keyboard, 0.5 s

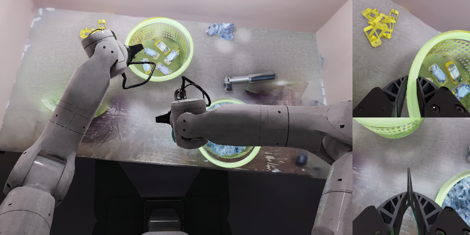R 44 762 218, -4 94 34, 99 0 12, 12. L -133 768 433, 6 87 48, 89 -26 37, 18. Camera 869, 4 96 27, 100 -4 0

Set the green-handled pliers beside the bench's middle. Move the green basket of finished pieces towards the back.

R> a17 f22 w4 e3 x12 L> d10 w14 x18
